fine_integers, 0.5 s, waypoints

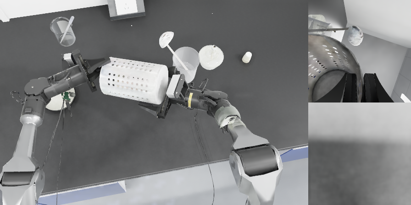R 492 -115 147, 49 85 -21, 87 -50 1, 99. L 567 2 221, 28 -96 1, 27 9 96, 4. Camera 98 -55 990, 38 -7 -92, -19 -98 0
49158,-11521,14727,-17750,-10394,-14349,9860,56694,208,22088,14989,4397,-48,434

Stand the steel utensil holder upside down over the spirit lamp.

49150,-11362,14869,-17705,-10337,-14443,9855,56037,-1055,22744,14834,4314,-243,0
